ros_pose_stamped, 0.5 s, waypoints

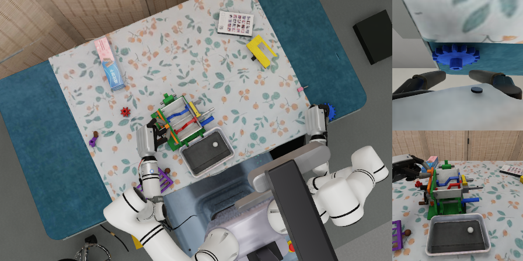R 224 -479 40, 1 -77 -64, 100 2 0, 31, tips -11 70 130, -10 125 137, -17 87 82, -34 86 77, -53 91 74. L 432 102 164, 13 -90 -42, 99 12 5, 13, tips -5 76 132, -3 114 138, 7 85 85, 25 87 81, 44 93 78. Camera 255 77 1385, 10 -5 -99, -44 -90 0
right_pose: {position: {x: 0.2236, y: -0.4788, z: 0.0396}, orientation: {x: 0.635, y: 0.646, z: -0.297, w: 0.302}}
right_gripper: {position: 0.0309}
right_thumb: {thumb_x: -0.0108, thumb_y: 0.0703, thumb_z: 0.1302}
right_index: {index_x: -0.0097, index_y: 0.1246, index_z: 0.1371}
right_middle: {middle_x: -0.0165, middle_y: 0.0865, middle_z: 0.0815}
right_ring: {ring_x: -0.0344, ring_y: 0.0862, ring_z: 0.0768}
right_little: {little_x: -0.0534, little_y: 0.0911, little_z: 0.0735}
left_pose: {position: {x: 0.4318, y: 0.1024, z: 0.1636}, orientation: {x: 0.566, y: 0.623, z: -0.343, w: 0.417}}
left_gripper: {position: 0.0127}
left_thumb: {thumb_x: -0.0053, thumb_y: 0.0759, thumb_z: 0.1320}
left_index: {index_x: -0.0034, index_y: 0.1143, index_z: 0.1385}
left_middle: {middle_x: 0.0072, middle_y: 0.0854, middle_z: 0.0852}
left_ring: {ring_x: 0.0251, ring_y: 0.0867, ring_z: 0.0807}
left_little: {little_x: 0.0436, little_y: 0.0927, little_z: 0.0782}

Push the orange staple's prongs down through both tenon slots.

right_pose: {position: {x: 0.2236, y: -0.4788, z: 0.0397}, orientation: {x: 0.635, y: 0.646, z: -0.296, w: 0.303}}
right_gripper: {position: 0.0378}
right_index: {index_x: -0.0097, index_y: 0.1245, index_z: 0.1371}
right_middle: {middle_x: -0.0166, middle_y: 0.0865, middle_z: 0.0816}
left_pose: {position: {x: 0.4311, y: 0.1019, z: 0.1499}, orientation: {x: 0.566, y: 0.623, z: -0.345, w: 0.416}}
left_gripper: {position: 0.0000}
left_thumb: {thumb_x: -0.0053, thumb_y: 0.0757, thumb_z: 0.1321}
left_index: {index_x: -0.0034, index_y: 0.1141, index_z: 0.1384}
left_little: {little_x: 0.0436, little_y: 0.0927, little_z: 0.0781}
